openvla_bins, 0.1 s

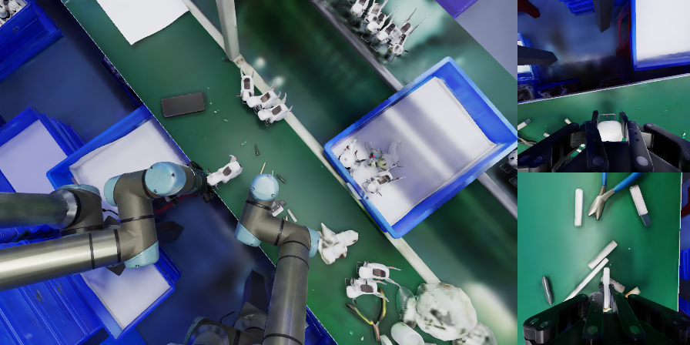R 11 84 995, -2 15 99, -80 59 -10, 9. L -170 34 881, 14 6 99, -49 -86 12, 36. Camera 1014, 1 -15 -99

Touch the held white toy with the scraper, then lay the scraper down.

128 128 128 128 128 128 0 128 128 128 128 128 128 0
